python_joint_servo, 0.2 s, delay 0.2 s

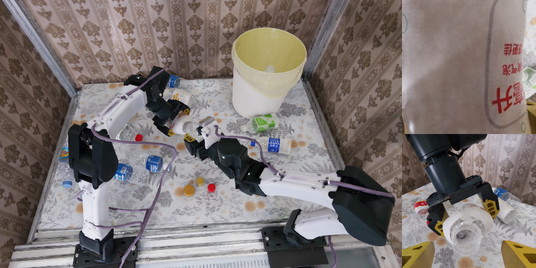R joints 51 77 36 31 19 3, 297 -11 234, 83 54 -15, 55 -84 1, 56. L joints -28 122 112 -66 24 -70, 398 49 146, 3 -46 -89, 67 -65 36, 73. Camera -117 -11 860, 54 -2 -84, -7 -100 -2
right.servo_j([0.898, 1.343, 0.635, 0.550, 0.333, 0.046])
right.gripper.move(0.056)
left.servo_j([-0.487, 2.129, 1.959, -1.152, 0.415, -1.224])
left.gripper.move(0.073)

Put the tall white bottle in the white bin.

right.servo_j([0.891, 1.355, 0.632, 0.583, 0.333, 0.053])
right.gripper.move(0.057)
left.gripper.move(0.034)
